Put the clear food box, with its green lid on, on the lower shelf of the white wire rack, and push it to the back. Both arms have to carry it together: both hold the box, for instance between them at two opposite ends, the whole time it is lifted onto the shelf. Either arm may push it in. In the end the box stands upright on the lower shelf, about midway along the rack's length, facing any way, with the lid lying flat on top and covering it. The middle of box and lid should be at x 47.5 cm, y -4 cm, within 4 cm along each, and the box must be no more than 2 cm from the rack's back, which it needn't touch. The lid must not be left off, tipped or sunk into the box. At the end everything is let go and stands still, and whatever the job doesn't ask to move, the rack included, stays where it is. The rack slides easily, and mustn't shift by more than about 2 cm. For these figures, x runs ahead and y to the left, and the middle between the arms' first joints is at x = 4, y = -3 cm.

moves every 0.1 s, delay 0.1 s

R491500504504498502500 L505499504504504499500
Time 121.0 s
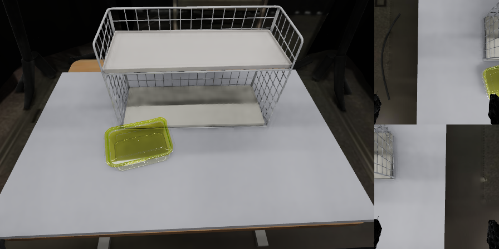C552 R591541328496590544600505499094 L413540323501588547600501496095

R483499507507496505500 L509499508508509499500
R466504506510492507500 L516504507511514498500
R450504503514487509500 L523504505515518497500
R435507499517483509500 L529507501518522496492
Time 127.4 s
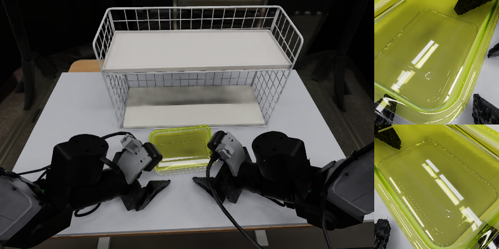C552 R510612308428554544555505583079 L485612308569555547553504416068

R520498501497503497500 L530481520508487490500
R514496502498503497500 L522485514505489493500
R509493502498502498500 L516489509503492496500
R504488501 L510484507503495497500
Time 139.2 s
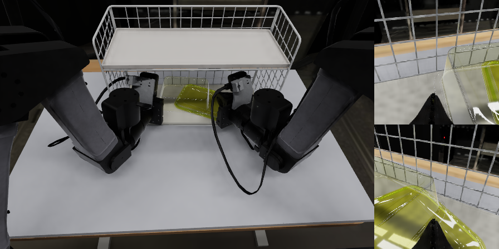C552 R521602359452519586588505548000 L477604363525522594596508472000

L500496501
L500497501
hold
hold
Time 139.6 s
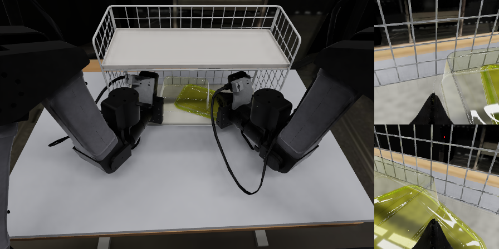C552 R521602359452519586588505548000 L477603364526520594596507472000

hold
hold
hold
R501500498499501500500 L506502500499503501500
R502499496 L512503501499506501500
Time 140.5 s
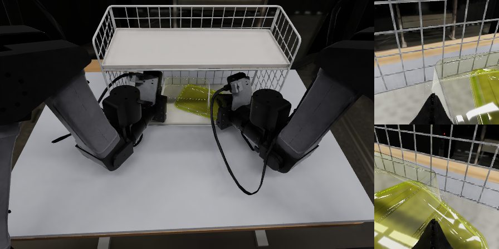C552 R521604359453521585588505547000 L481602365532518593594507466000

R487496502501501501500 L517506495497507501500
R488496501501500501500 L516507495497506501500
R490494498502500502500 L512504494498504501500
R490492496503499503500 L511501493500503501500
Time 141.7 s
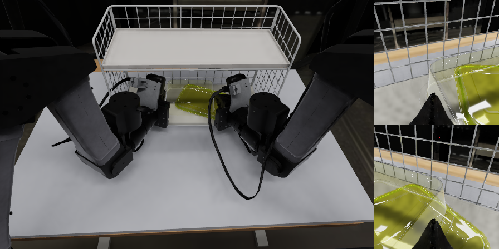C552 R521602357456519588590504544000 L484602360537516592592508462000

R490488489503497504500 L512491486500506499500
R490488490503497503500 L512491487500505499500
R491488490503497503500 L512491487500505499500
R491488491503496503500 L513491487500505499500
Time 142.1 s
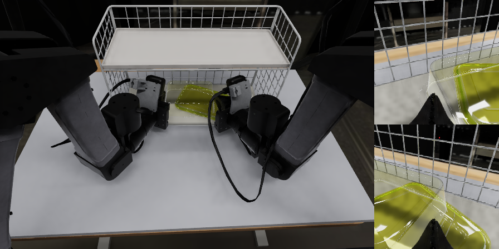C552 R521603356456518588590503544000 L483602359537516591592508462000

R491488494503497503500 L513491490501505499500
R492487497503497504500 L512492493501505499500
R491487498503497504500 L511496495500505499500
R491489497502496503500 L510498495500505499500
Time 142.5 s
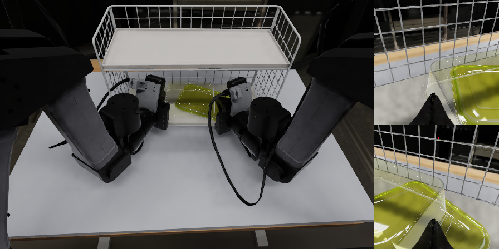C552 R521602355457518588590503543000 L484600358537516592592508461000

R491491497502496503500 L510500496499505499500
R491493497501496503500 L509502496499504500500
R491494497501496502500 L509502496499504500500
R491494497501496502500 L509503496499504500500
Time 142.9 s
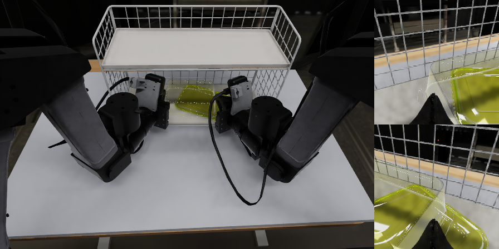C552 R521601355457517589590503543000 L484599358537515592592508461000

R491495497501496502500 L509503496499504500500
R491495497501496502500 L509503496499504500500
R491496497501496502500 L509503496499505500500
R491496497501496502500 L508503496499505500500
R491496497501496502500 L509503496499505500500
R491496497501496502500 L509503496499505500500
R491496497501495502500 L509503496499505500500
R491495497501495502500 L509503496499505500500
R489497491500494500500 L509504490498506501500
R488499486499492498500 L510504484498507503500
R487499477499489496500 L509504475497510505500
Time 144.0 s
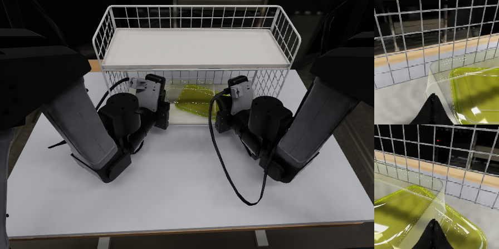C552 R521601354457517589590503543000 L484599357537515592592508461000

R487501471498488495500 L509504469497511506500
R485504465497485493500 L509504464497513507500
R484506463497483491500 L510504463498515508500
R483507462498480490500 L509507461498518509500
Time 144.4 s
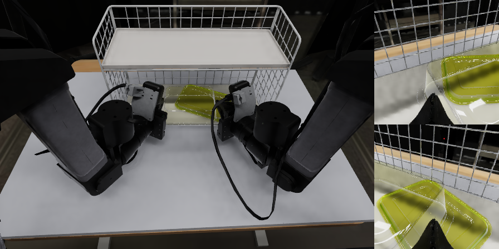C552 R520599346452519586588502548000 L483598348541519589589511457000

R483508460499478489500 L509508460498521510500
R483510458499475488500 L508510458498524510500
R483511457499474488500 L508510458498525510500
R483512458499472488500 L507509460498527509500
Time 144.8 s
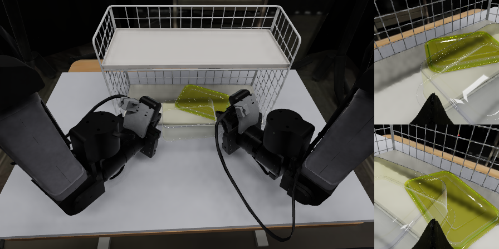C552 R520599336444524579581495559000 L483600336551526582581518444000

R483513457499471489500 L505506464499527508500
R483515457498469489500 L504505467500527506500
R485519457497469489500 L504505469501527505500
R487523461496470490500 L504507473501525504500
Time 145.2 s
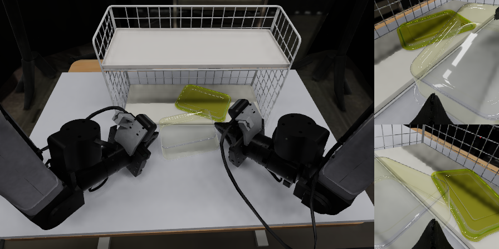C552 R518599327432528568568488572000 L482604326564535568565522428000

R490525464496472491500 L505505476502523503500
R491528466496475491500 L506507478502520503500
R491529465495476491500 L505509479501518503500
R492530469494479492500 L505509484500515502500
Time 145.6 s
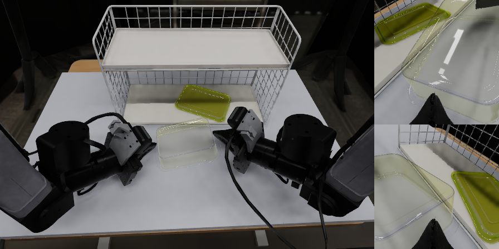C552 R517600322424530558556483581000 L481606320572538558552525419000

R492531471493481492500 L505509487499513501500
R493531473492483493500 L505510489498510501500
R493530474492483494500 L504511490497509500500
R496527474492483495500 L501511489496509500500
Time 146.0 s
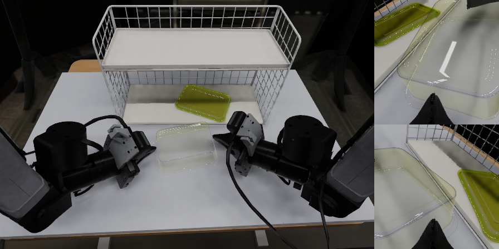C552 R517602321423531556552481583000 L481606319575538554546528416000

R498523474493483496500 L497512489496508500500
R503520476493485496500 L492511490496507500500
R507519480494487496500 L488511492496505500500
R510519487494492496500 L486509499496501500500
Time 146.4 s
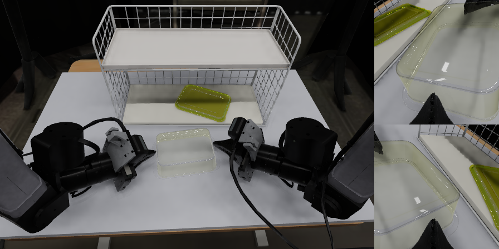C552 R518604317419534548545483588000 L481607316579538549541527413000

R514519495494497496500 L484508505497496500500
R514518500494501496500 L485508507497494501500
R514518502495503495500 L486508508498494502500
R514518504496504495500 L486508508498493502500
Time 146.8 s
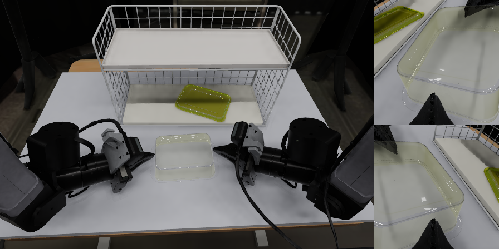C552 R518605314415534541538485591000 L481607315581537545538525411000

R514518505496504494500 L486508509498493502500
R514518505496504494500 L486508509498493502500
R514518505496505494500 L486508509498493502500
R513518504496504494500 L488508508498494503500
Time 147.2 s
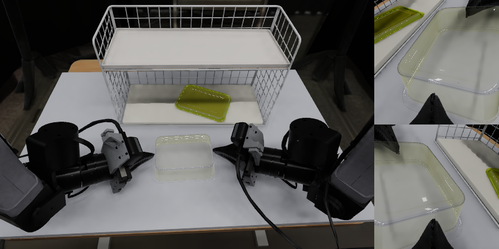C552 R518605314415534540537485592000 L480607315581537545538525411000

R513518505496505494500 L490508507498494503500
R511517503496505495500 L492508504498496503500
R507513501496503496500 L494508503498496503500
R504508501498503497500 L495507503498497502500
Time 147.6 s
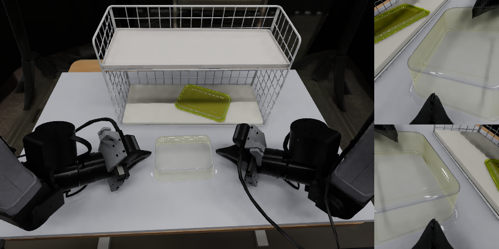C552 R520608314416537540538486591000 L478607316580537547540525412000

R502502503 L497506501498498502500
R502500504 L498504501
R501499503 L499502501
R500498502
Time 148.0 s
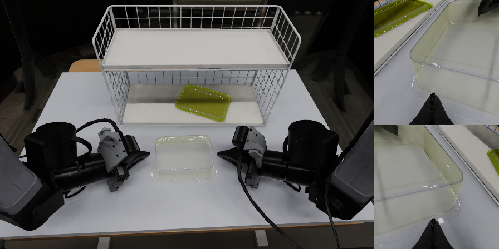C552 R521609314418540541539487591000 L478608317579539548541524412000

R499498501
R499498501
R499497500 L501498501
R499497501 L501498501
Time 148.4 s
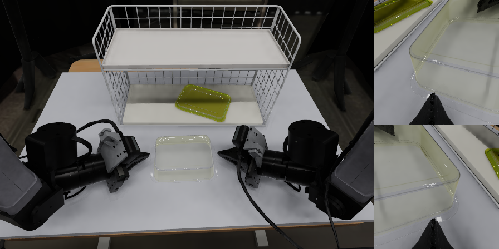C552 R521610315418540542540487591000 L477609317578540548542524412000

R499498500 L500498501
R499498500 L500498501
R499498500 L501498501
R500498501 L501498500
R500498501 L501498500
R499501497489502504500 L501500496490497495500
R498503492477504508500 L500502492478494490500
R500502491462509513500 L499501490464489483500
R500500490451513517500 L499499489454484478500
R501496492444517519500 L500497490446481475500
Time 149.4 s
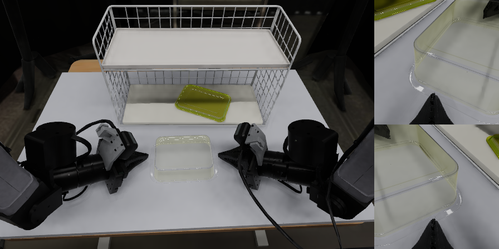C552 R521610314418542540546507588000 L476610316578542547550504413000

R500495493439519520500 L501495490441479473500
R499495494440519520500 L502495492442478474500
R498497495441519519500 L502496493444479475500
R498501494441519517500 L502500493444479476500
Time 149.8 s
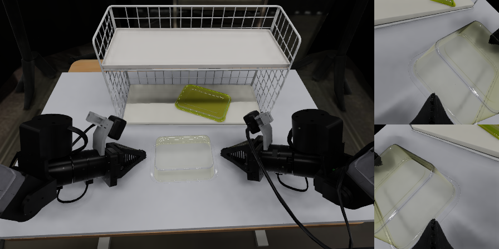C552 R523606316417544535555550567000 L475608316579544543560459431000

R496501495442520516500 L502501495445479477500
R496500496444520515500 L503501496446478478500
R495501496445521515500 L504501496448478479500
R496501498452520513500 L505500498455479482500
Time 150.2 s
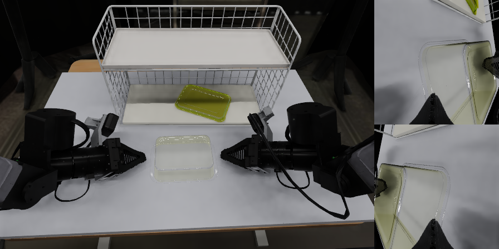C552 R524608317417549528554583513000 L474611315579549536558420483000

R495500500459519511500 L504499501462480484500
R493497503471515510500 L506497504474485488500
R491495507481512509500 L507496507483488490500
R488496506488508506500 L510497507489492493500
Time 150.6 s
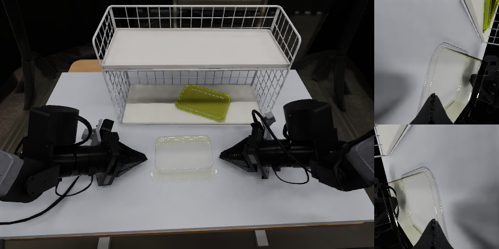C552 R524610318418550527544586473000 L474613315579550535546414521000

R486497507492506505500 L512499507493494495500
R484497505496503503500 L514497507497497497500
R484497505498501502500 L514495508500498498500
R485498504 L513494508
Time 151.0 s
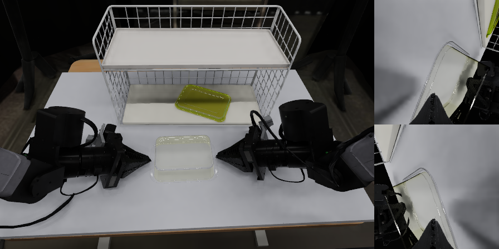C552 R522610318418550527539584463000 L476614314579551533542415531000

R487499502499499501500 L512496506501500499500
R490500500 L509498503500500499500
R492499499498498501500 L507498501499501499500
R492497498498497501500 L507495500
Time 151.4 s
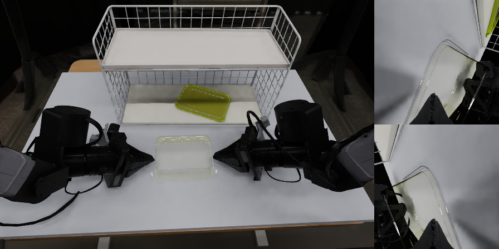C552 R520610318418550527539584463000 L478614314579551533542415532000

R492495498497497501500 L507493499499502498500
R492491498498497502500 L507490499499502498500
R492488498498497503500 L507486500500502497500
R492485500500497504500 L507484502502502497500
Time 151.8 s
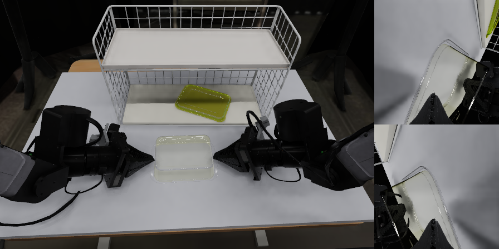C552 R520611318418551526540584462000 L478614314579551533542415532000

R491483502501497504500 L507483504503502497500
R491485501501497504500 L507487503502502497500
R492488500500497503500 L506489501501502497500
R492488501500498503500 L506490501501502497500
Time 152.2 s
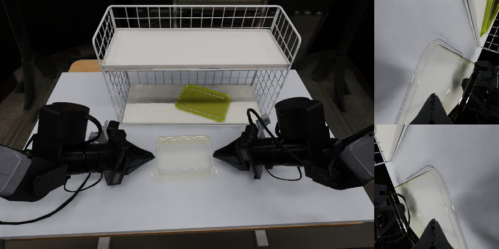C552 R520609319418550527539584463000 L478612315579550534541414531000

R492489500500498503500 L506490501501502497500
R492490500500497503500 L507490501501502497500
R492491500500497503500 L506490501501502497500
R492491500500497503500 L506490501502502498500
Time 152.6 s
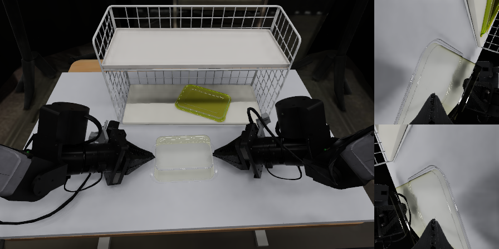C552 R520608319418550527539584463000 L478612315579550534541414531000

R493491499500497503500 L506490502502502498500
R493492499501497503500 L506491502502502498500
R494492499501497503500 L506492502502502498500
R494492499502497504500 L506493501502502498500
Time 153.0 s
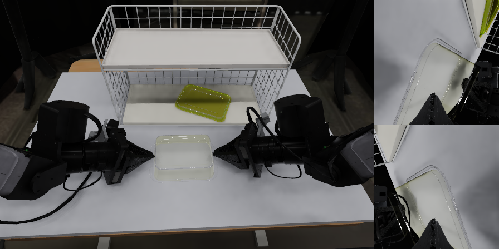C552 R520608319418551526540584462000 L478611315579551534541415532000

R493492499502497504500 L506493500503503497500
R493492499502497504500 L506494500503503497500
R494492499502497504500 L506494500503503498500
R494492499502497503500 L506493500503503498500
R494492499502497503500 L506494500503503498500
R494492499502497504500 L506494500503503498500
R494492499502497504500 L506494500503503498500
R494492499502497503500 L505494500503502498500
R494492499502497503500 L506494500503503498500
R492485499506495506500 L507486500507505495500
R491477499510493509500 L509478500511507493500
R490470499514491511500 L509471501516509491500
R490464499518489513500 L509466500520511490500
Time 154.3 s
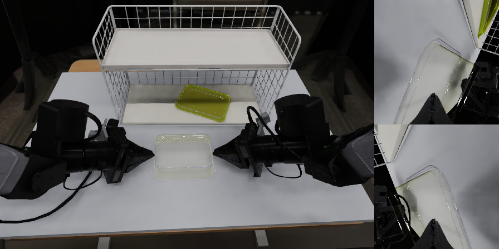C552 R520607319418550527539584462000 L478610316579550535540414531000

R490464497523486513500 L509468498524513491500
R490468493527484512500 L509472493527515492500
R490472490537480509500 L509478489535519497500
R490475488545477507500 L508484486542522501500
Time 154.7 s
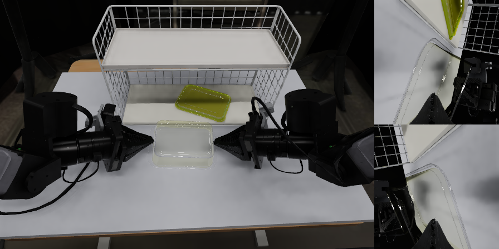C552 R520601322415542531535590474000 L478602320582539541537408514000

R491480490552476502500 L508492484546523507500
R492484491556477498500 L508501481547523512500
R493484493559478494500 L507505479547522517500
R493484495560479492500 L505510479546521521500
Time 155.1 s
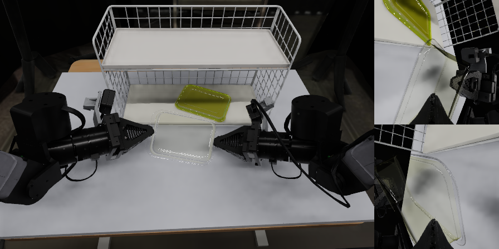C552 R519599320410533530538592513000 L479596323586526544541414470000

R493484495563479490500 L504515478546521523500
R493486493564478489500 L504521476545521525500
R494488493565477488500 L504525475545521527500
R494488493566477488500 L503528474544520528500
